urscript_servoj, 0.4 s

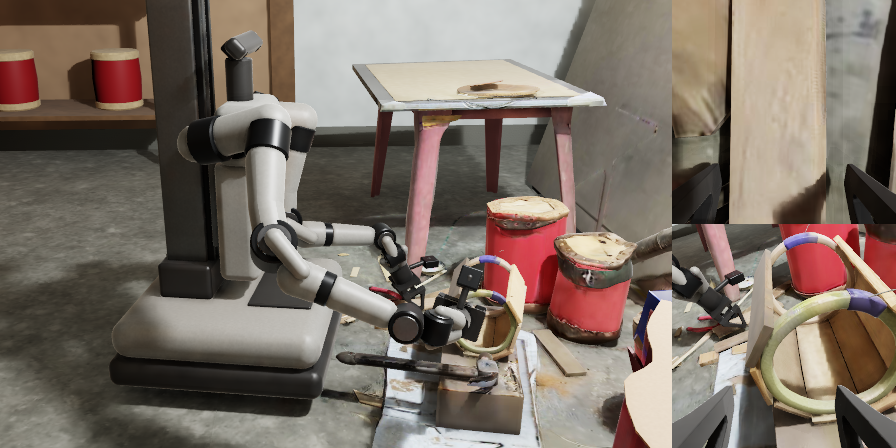R joints -14 41 -15 -72 36 -6 -82, 535 -195 270, 14 97 -19, 96 -19 -21, 53. L joints 19 -3 21 -101 -1 55 1, 438 321 27, 42 19 -89, 41 -91 0, 64. Torso joints 35. Base. Camera 449 -1590 957, -12 93 -34, 99 13 0
servoj([-0.2530, 0.7218, -0.2571, -1.2583, 0.6310, -0.1129, -1.4390]) # right
rq_move(106) # right
servoj([0.3398, -0.0602, 0.3588, -1.7654, -0.0190, 0.9518, 0.0108]) # left
rq_move(73) # left
set_torso([0.035])
set_base([0.000, 0.000, 0.0000])

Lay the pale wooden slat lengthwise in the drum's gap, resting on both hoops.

servoj([-0.2193, 0.7538, -0.2238, -1.2902, 0.6310, -0.2064, -1.4053]) # right
rq_move(103) # right
servoj([0.3286, -0.0873, 0.3808, -1.7293, -0.0840, 0.9218, -0.0226]) # left
rq_move(156) # left
set_base([0.000, 0.000, 0.0002])
